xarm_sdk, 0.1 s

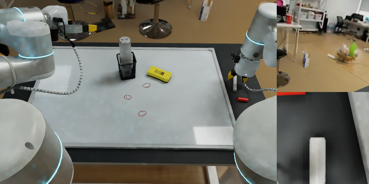R 794 -454 18, -1 0 -100, 27 96 0, 48. L 928 235 252, 70 -63 -33, -62 -77 15, 134. Camera 59 30 833, 64 -2 -77, -3 -100 0
right.set_servo_cartesian([793.6, -454.4, 17.8, -179.9, -0.4, 164.4])
right.set_gripper_position(302)
left.set_servo_cartesian([928.1, 235.4, 252.3, 155.8, -68.7, -16.4])
left.set_gripper_position(850)

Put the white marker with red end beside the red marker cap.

right.set_servo_cartesian([794.3, -456.5, 14.7, -179.7, 0.0, 164.4])
right.set_gripper_position(36)
